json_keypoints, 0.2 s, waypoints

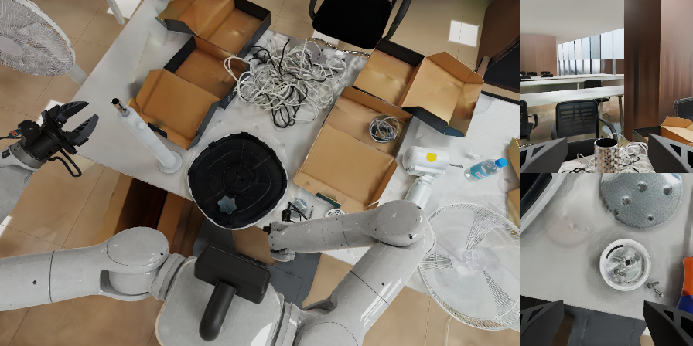R 235 -82 95, 25 -2 -97, 22 -97 8, 51. L 280 521 505, 89 -46 7, -46 -89 0, 60. Camera 100 -35 1120, 29 12 -95, 37 -93 0
{"right": {"points": [204.4, -80.0, 211.0, 226.8, -47.9, 92.2, 242.4, -116.7, 97.6]}, "left": {"points": [173.6, 576.3, 496.7, 261.8, 486.1, 505.1, 298.2, 556.8, 505.3]}}

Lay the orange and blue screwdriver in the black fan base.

{"right": {"points": [205.9, -112.6, 211.8, 225.8, -79.3, 93.0, 239.1, -147.7, 96.6]}, "left": {"points": [173.3, 575.5, 496.5, 261.9, 485.7, 505.6, 298.1, 556.9, 505.1]}}
